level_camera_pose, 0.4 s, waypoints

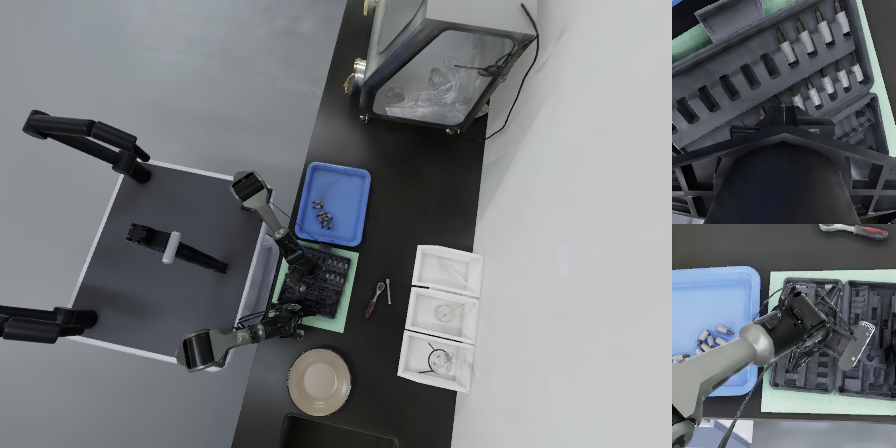R -127 1307 40, 10 94 34, 99 -5 -15, 0. L -60 1296 159, 27 96 -12, 70 -28 -65, 0. Camera 1337, 1 97 26, 100 -1 0
R468827260510594534599495485000 L485824290527596488570472435000

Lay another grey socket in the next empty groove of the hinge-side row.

R468830260508594533599497484000 L493816309523597493584476452000
